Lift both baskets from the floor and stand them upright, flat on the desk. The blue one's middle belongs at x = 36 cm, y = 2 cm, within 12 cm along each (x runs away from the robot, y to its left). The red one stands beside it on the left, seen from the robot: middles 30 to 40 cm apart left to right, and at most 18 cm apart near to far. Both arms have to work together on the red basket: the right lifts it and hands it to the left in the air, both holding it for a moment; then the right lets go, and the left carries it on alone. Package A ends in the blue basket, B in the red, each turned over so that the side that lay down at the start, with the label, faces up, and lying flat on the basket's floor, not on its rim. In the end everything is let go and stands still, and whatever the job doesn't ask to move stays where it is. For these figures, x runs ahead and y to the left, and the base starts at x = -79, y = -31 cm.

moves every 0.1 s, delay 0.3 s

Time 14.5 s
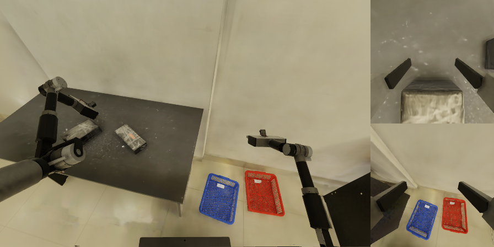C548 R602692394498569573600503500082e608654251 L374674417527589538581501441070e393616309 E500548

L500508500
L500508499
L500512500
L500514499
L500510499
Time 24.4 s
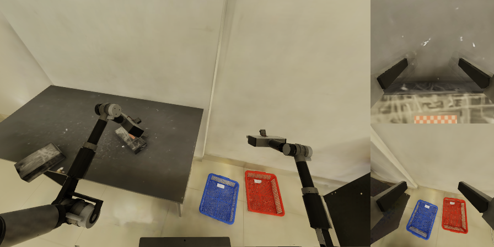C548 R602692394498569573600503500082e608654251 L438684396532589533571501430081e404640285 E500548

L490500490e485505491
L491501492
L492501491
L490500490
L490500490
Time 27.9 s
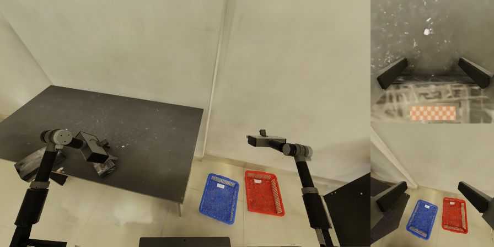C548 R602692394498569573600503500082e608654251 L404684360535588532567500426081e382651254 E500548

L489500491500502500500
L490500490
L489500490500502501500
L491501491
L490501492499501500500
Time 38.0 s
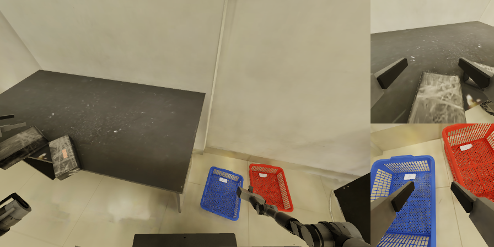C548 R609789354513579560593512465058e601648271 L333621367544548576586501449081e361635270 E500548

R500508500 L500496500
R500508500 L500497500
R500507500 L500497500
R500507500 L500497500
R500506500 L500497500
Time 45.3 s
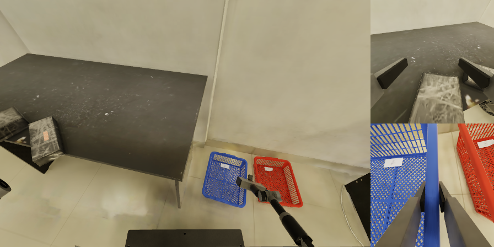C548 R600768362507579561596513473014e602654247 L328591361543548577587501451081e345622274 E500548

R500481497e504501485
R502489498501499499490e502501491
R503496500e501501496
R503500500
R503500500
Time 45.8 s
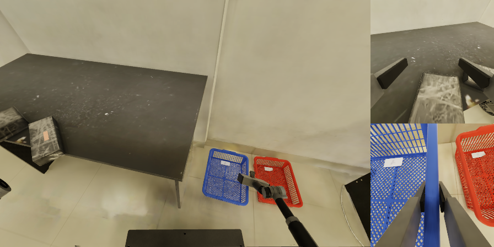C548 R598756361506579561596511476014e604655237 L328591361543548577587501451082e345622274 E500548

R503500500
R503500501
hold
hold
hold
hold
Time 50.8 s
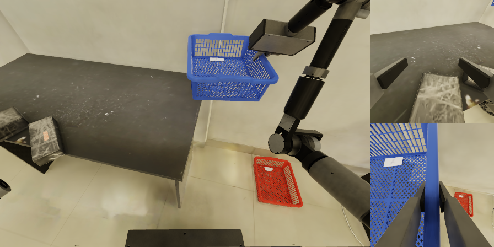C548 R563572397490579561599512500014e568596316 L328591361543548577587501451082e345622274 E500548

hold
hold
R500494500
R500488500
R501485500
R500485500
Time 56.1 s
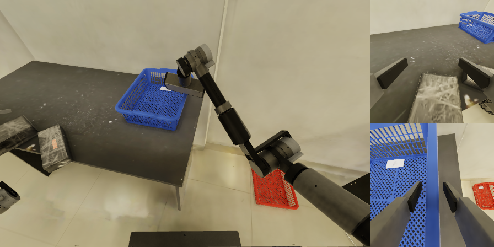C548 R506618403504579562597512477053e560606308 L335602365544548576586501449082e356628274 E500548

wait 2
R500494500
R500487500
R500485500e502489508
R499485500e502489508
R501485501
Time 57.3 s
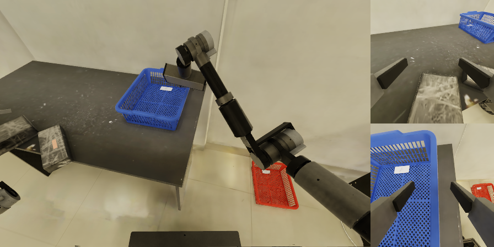C548 R506608403505578562597512477057e560600311 L335602365544548576586501449082e356628274 E500548

R500485500
R499485500
R499487500
R499493499
R499498500
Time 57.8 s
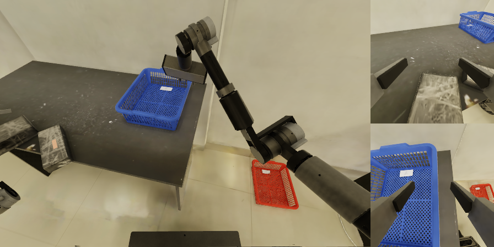C548 R506600403504578562597512478057e558596313 L335602365544548576586501449082e356628274 E500548

hold
hold
hold
R509502507500498502500e508504502
R531506525502496506500e532515509
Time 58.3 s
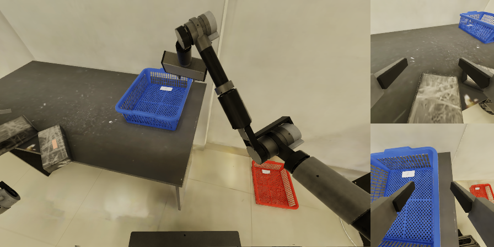C548 R506598403504579562597512478057e560596313 L335602365544548576586501449082e356628274 E500548

R557509540505494510500e558526512
R575507542507493511500e572532509
R575503533508495509500e569529502
R554501520506498504500e547518499
R523501506e519507499
R505500501
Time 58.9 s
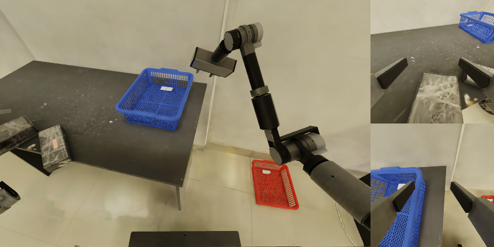C548 R533600421484570569595530492057e580605316 L335602365544548576586501449082e356628274 E500548

hold
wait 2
R501502501e501502499
R505509503499499500500e503503498
R509518505498497500500e506506497
R515528508496496500500e510508495
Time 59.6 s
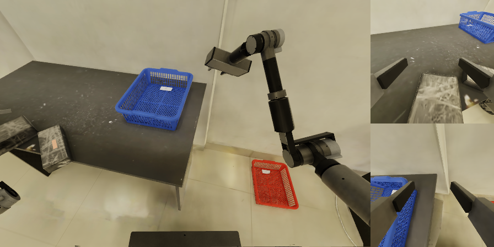C548 R539600422483569571595531493057e590609315 L335602365544548576586501449082e356628274 E500548

R520537510495495500500e513510494
R524544510495493500500e515512492
R530552509495493500500e518514490
R535557509495493501500e520515489
R540562507495493502500e522516487
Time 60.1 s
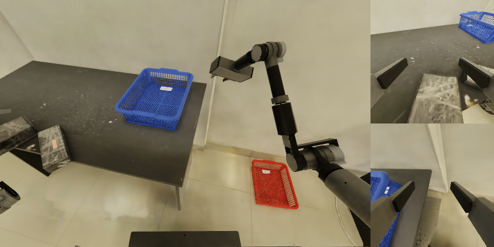C548 R547616427476573564595530501057e595614313 L335602365544548576586501449082e356628274 E500548

R546566504496494503500e524517485
R551569501497495504500e526518483
R556570497498497504500e527517481
R563571494499498504500e527516480
R568572489500499503500e528515478
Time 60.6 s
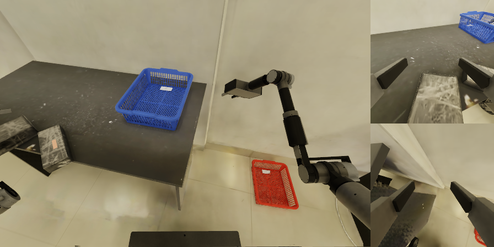C548 R568650430464576555593535513057e607622305 L335602365544548576586501449082e356628274 E500548

R573571484501502503500e529514476
R577570478501504502500e529513475
R582569473501505500500e528511475
R585566467502506498500e528509474
R586562462502508497500e527509473
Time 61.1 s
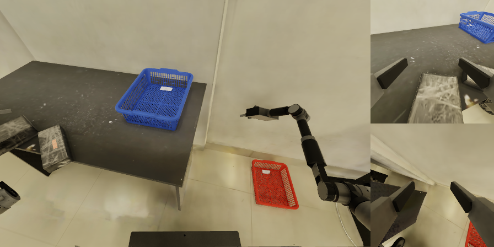C548 R605688425460572556591540514057e622630294 L335602365544548576586501449082e356628274 E500548

R587560456501509496500e526506474
R585555451500509494500e525504475
R582550448499509493500e524503476
R578545446499508493500e522501478
R572540444498508493500e520500479
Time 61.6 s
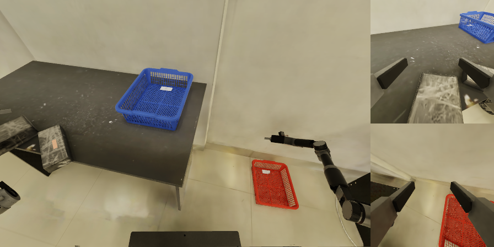C548 R651720404474572564595532503057e636634280 L335602365544548576586501449082e356628274 E500548

R565533447497508493500e517500480
R556527451497507493500e515499483
R546522456498506494500e512499485
R536517463498504495500e510499489
R525511473498503497500e507498493
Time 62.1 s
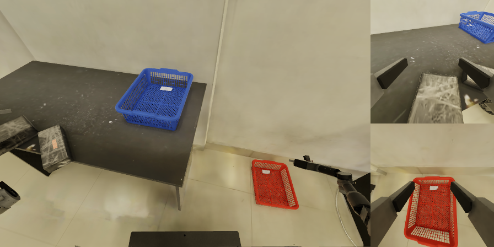C548 R689740377494576565598518488057e646635270 L335602365544548576586501449082e356628274 E500548

R515506485498502498500e504498496
R505502495e502499499
hold
hold
hold
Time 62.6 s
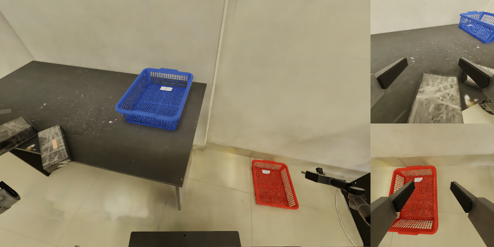C548 R701746365501578562598512483057e650634267 L335602365544548576586501449082e356628274 E500548

hold
R500505500
R500512500
R500512501
R500511501
R501514501
R500516500
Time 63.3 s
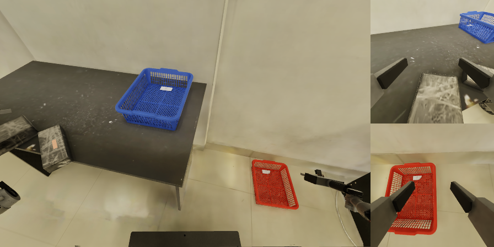C548 R700750365501578562598512483057e651633271 L335602365544548576586501450082e355628274 E500548

R500515500
R500514500 L500497500
R500514500 L500496500
R500515500 L500495500
R500515500 L500495500
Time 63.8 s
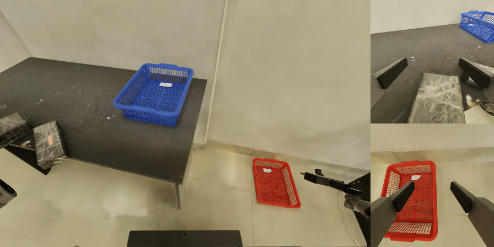C548 R699750362501578562598512484057e650631269 L332597360543548577587501451082e352625271 E500548

R500515500 L500495500
R500515500 L500495500
R500515500 L500494500
R500514500 L500494500
R500513500 L500495499
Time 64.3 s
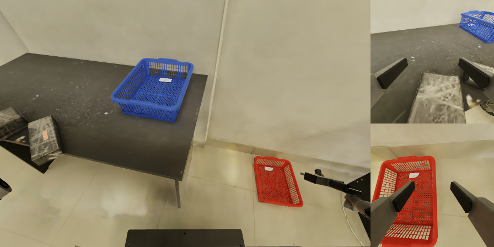C548 R696752361501578562598512483057e646633270 L329592363544547576586501450082e346623276 E500548

R500513500 L500495499
R501512500 L500494500
R500510500 L500494500
R500509500 L500495500
R500507502e503503506 L500495500
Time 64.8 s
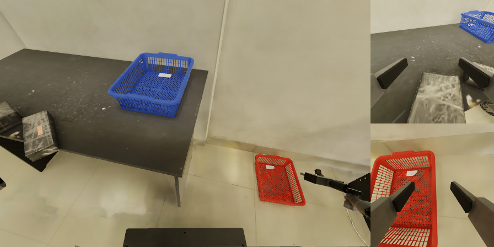C548 R699747359501578562598512483057e650627268 L333580360544547576587501450082e347614276 E500548

R501508501e502507502 L500496500
R500507501 L500496500
R500506500 L500497500
R500506500 L500497500
R500505500 L500497500
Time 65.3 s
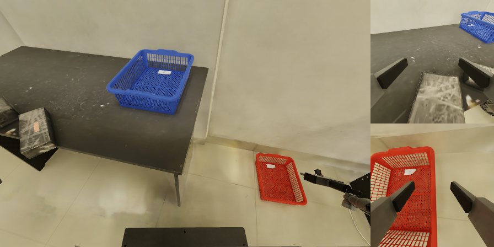C548 R700750364501578562598512483057e652627276 L333578365544547577587501450082e346614281 E500548

R500505500 L500497500
R500505500 L500497500
R500505500
R500505500
R500505500
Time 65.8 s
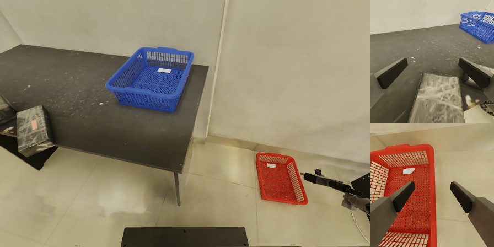C548 R697750362501578562598512484057e650627273 L331575359543547577587501451082e343612277 E500548

R501505500
R500504500
R500505500
R500505500
R500504500
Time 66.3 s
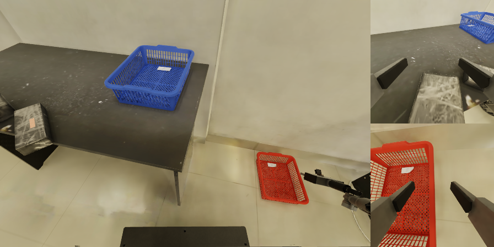C549 R698752363501578562598512484057e650629275 L331575360543547577587501451082e342612278 E500548

hold
hold
hold
hold
hold
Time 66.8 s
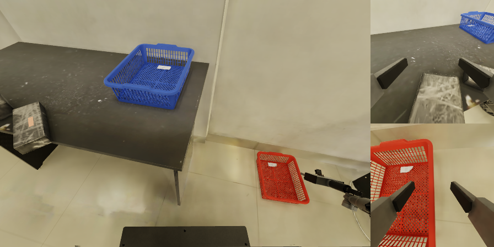C548 R697750361502578562598512483057e648628273 L330571362544547576587501450082e339610280 E500548

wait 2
R499506500
R498512500
R498515500
R498515499
R498514499
R498512500500499500500 L500497499
R498511500 L500496499
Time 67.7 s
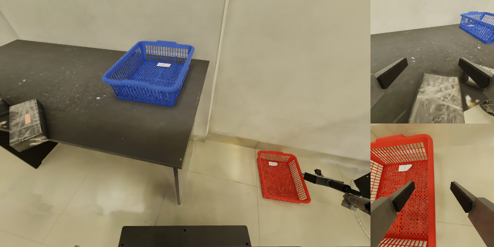C548 R698753365501578562598512484057e651630277 L332570361542547577587501451082e341610280 E500548

R499510499 L500496500
R499509500 L500496500
R499509500 L500496500
R499508500 L500496500
R499507500 L500497500
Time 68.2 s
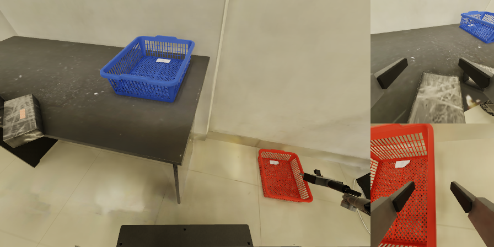C548 R693750361501578562598512483057e645626273 L327562361544547577587501450082e334602282 E500548

R499506500 L500497500
R499506499 L500497500
R499505500 L500497500
R499505500 L500498500
R500505500
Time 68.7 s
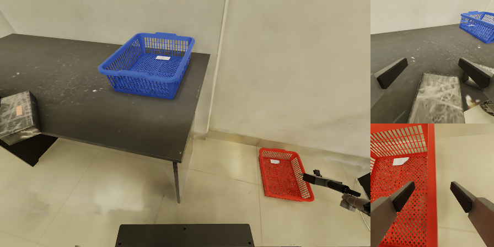C548 R696752363501578562598512484057e649628275 L331560362543547577587501451082e336602283 E500548

R500505500
R500504500500499500500
R499504500
R500505500
R499506499
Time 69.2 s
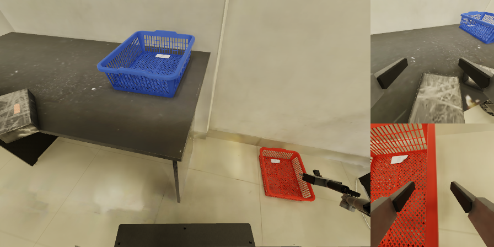C548 R696751360501578562598512484057e649628273 L331557363544547576587501450082e335599284 E500548

R500505500
R499504500
R500503500
R500501501500500500460
R500501500500500501460
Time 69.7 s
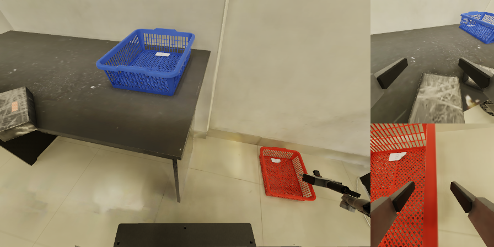C548 R696749362501578562598512483057e648625275 L332553367544547576586501449082e335595289 E500548

R500501500500500501470e502503497
R500501500500500500480
R500501500500500500486
R500500500500500500486
R500500500500500500486
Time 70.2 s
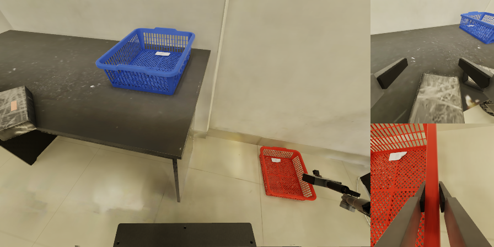C548 R696749362501578562598512483014e648625276 L332552367544547576586501449082e334594289 E500548

hold
hold
hold
hold
hold
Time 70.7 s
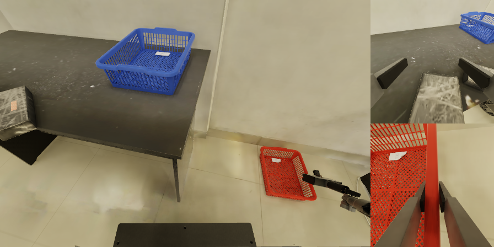C548 R696749362501578562598512483014e648626275 L332551367544547576586501449082e334594289 E500548

hold
Re502498502
Re503498502
hold
hold
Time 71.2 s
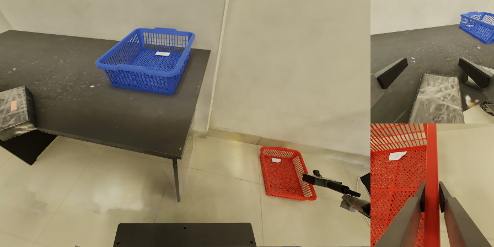C548 R695749362501578562598512483014e648626274 L332551367544547576586501449082e334594289 E500548

hold
hold
R500498501501498500490e500501499
R498491506502495499490e500504494
R495483511503491499490e499508487
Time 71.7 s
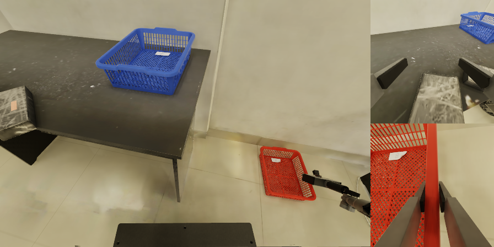C548 R696749362501578562598512483014e648626274 L332551367544547576586501449082e334594289 E500548

R491476512504488499490e499510483
R486474509502484498490e500511478
R482472503500483499490e500511477
R478474494497482497490e498512474
R480474490497485497490e497512473
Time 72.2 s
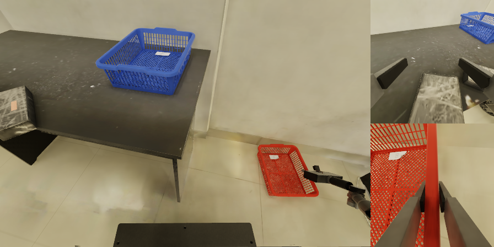C548 R691739367489575565599512503014e648629267 L332551367544547576586501449082e334594289 E500548

R480479485496486497490e498510476
R483485482495488497490e499507479
R488488485495492497490e499505484
R494493490497495498490e500503490
R498498497e500502496
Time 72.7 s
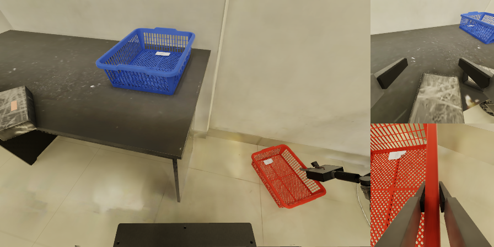C548 R679726362475580554594508532014e647634256 L332551367544547576586501449082e334594289 E500548

hold
hold
R502499499
R502499499
hold
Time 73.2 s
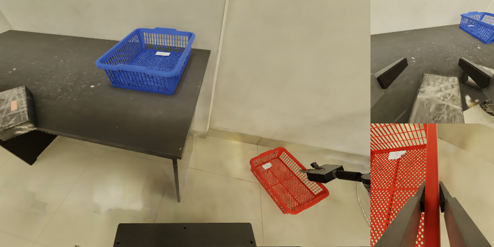C548 R677725359474582550593508536014e646635253 L332552367544547576586501449082e334594289 E500548

R498499501e499500500
R490498504499500500490e496502502
R481496507497499501490e492503505
R471493510496497502490e489504508
R464489513496497502490e485505509
R459487515495498501490e481507510
R456484515494499501490e477507512
R454480515494499500490e474507514
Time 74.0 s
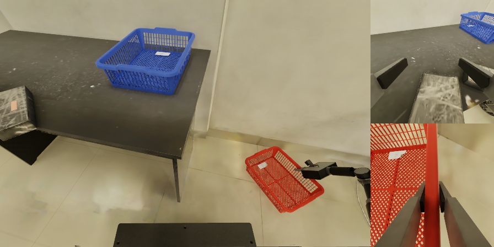C548 R665723363471585544592512538014e642637256 L332552367544547576586501449082e334594289 E500548

R455476515493501498490e472506515
R459472513492504497490e470505517
R463467512492506496490e467504518
R467464511493509494490e465503518
R472458510494513493490e463502517
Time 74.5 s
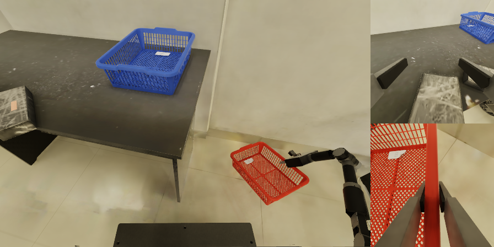C548 R642712369474591531593516533014e628640263 L332552367544547576586501449082e334594289 E500548

R476453506495517493490e462500518
R481449503496520492490e461498517
R486446498497523492490e461496517
R488443494499526494490e461494516
R489444487500529495490e461493514
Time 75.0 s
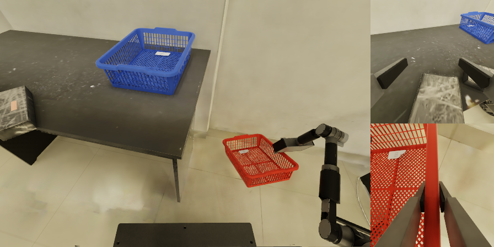C548 R630689372495597523600505503014e608641273 L332552367544547576586501449082e334594289 E500548

R491444482501531496490e462491513
R491446477502532497490e463490512
R489449472503533499490e464490509
R489454469504532501490e467489508
R488460467504531502490e469489506
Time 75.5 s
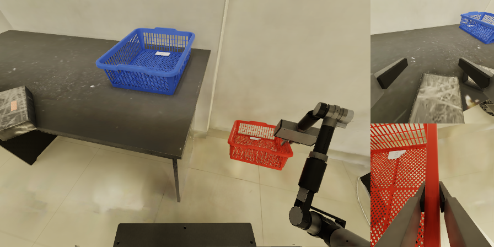C548 R625660362517597517584495446014e588637280 L332552367544547576586501449082e334594289 E500548

R488465466504530503490e472489505
R487470468504527504490e475489504
R487476471503524504490e478490503
R488481475502520504490e482491502
R489486480502516503490e486493501
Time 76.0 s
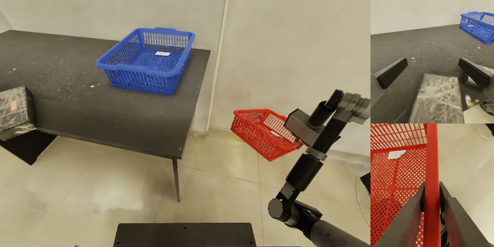C548 R619639344522597511539502408014e573632284 L332552367544547576586501449082e334594289 E500548

R492491485502512502490e490495500
R496495491501506502490e494497500
R498497497e498498501
hold
hold
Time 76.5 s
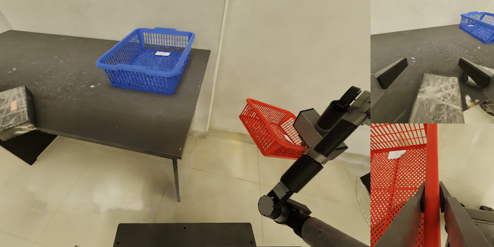C548 R614632334519598508512506401014e566629285 L332552367544547576586501449082e334594289 E500548

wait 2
R501494505500501498490e501496505
R503476519500502494490e502485521
R505451533500503490490e504470539
R507427540501506486490e505456550
R510408538503509482490e506446553
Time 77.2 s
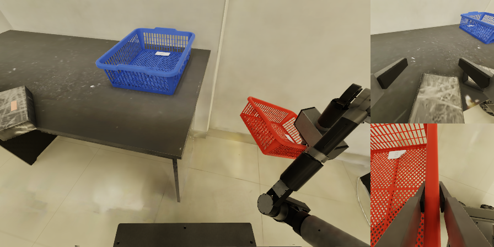C548 R614628337523597507510505401014e566623291 L332552367544547576586501449082e334594289 E500548

R510398530504511480490e506440549
R509400518505513481490e506441541
R507416508505512484490e505451529
R504447502504508490490e503469517
R501480501502503497490e501488506
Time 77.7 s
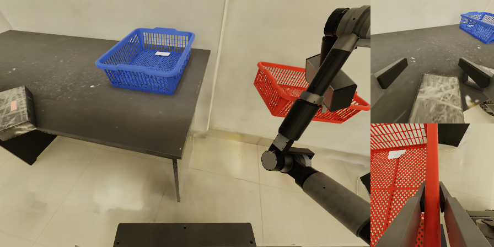C548 R619582353554584503494507400014e568601312 L331552367544547576586501449082e334594289 E500548

R500496500
hold
hold
hold
R500493500
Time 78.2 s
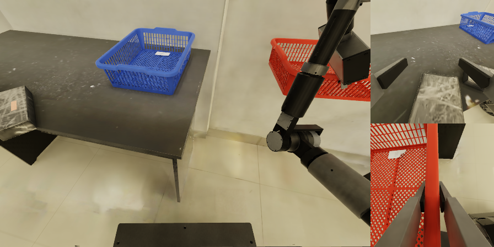C548 R620569354561579502488511401014e570589319 L332552367544547576586501449082e334594289 E500548

R500487500
R500486501e511488504
R500485500e513488503
R502484500
R500485500
R500485500 L500503500
R500486500 L500505500
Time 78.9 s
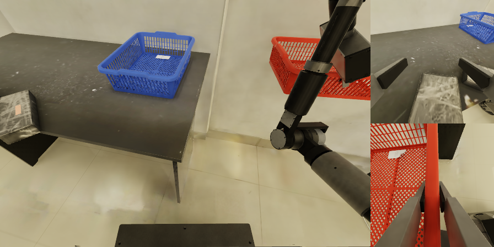C548 R620568351561579502488511401014e572590317 L331557362544548576586501450082e336598284 E500548

R500486500 L500505499
R500486500 L500505499
R500485500e506486501 L500505500
R500485500e506486501 L500506500
R502484500 L500505499
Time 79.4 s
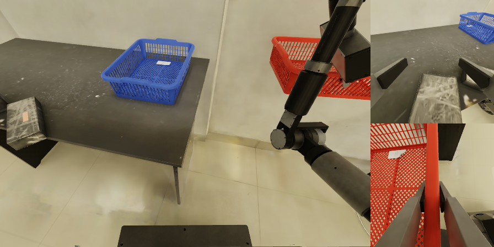C548 R619568352561579502488512401014e572591318 L331564364544548576586501449082e337603284 E500548

R500485500 L499506499
R500485500 L500506500
R500486500 L500506500
R500486500 L500506500
R500485500 L500506500
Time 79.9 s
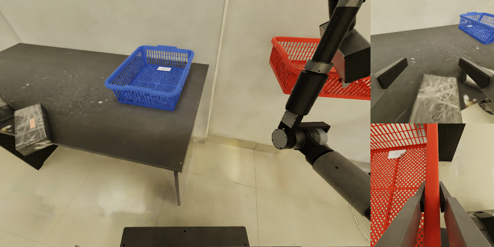C549 R619570352561579503490511401014e573593318 L331573360543548576587500450082e341610278 E500548

R500485500 L500506500
R500485500 L500506499
R500485500 L500506499
R500485500 L500506500
R500485500 L500506500
